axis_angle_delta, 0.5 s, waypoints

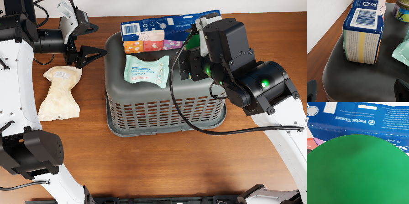R 363 -78 352, 71 20 -67, 27 -96 0, 92. L 417 174 331, 29 -85 -44, -94 -33 1, 78. Camera 24 34 895, 36 0 -93, -2 -100 -1

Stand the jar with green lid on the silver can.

right position: -3.7 -1.1 2.1; rotation: 0.25 0.86 0.44 0.1; gripper: 9.2
left position: 0.0 0.0 0.0; gripper: 7.8
